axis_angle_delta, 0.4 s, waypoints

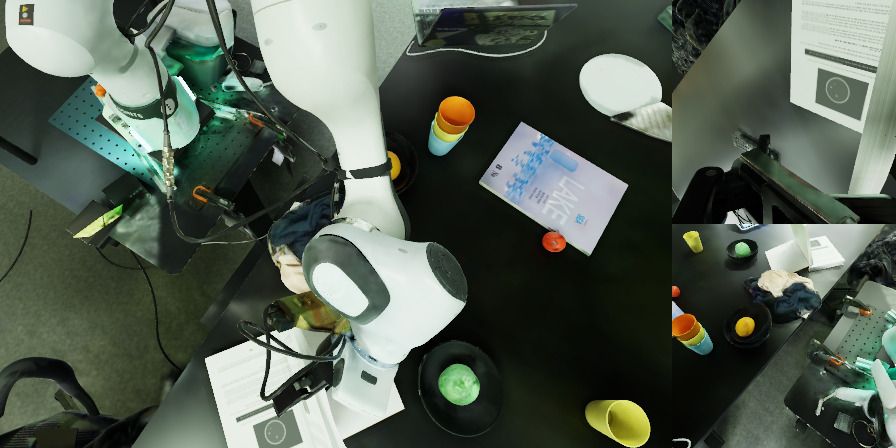R 575 -293 202, -17 -67 -72, 45 60 -67, 82. Camera 577 -191 835, -16 25 -95, 84 54 0

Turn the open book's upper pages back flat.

position: -4.1 -5.3 1.4; rotation: 0.72 0.60 0.35 1.8; gripper: 8.2
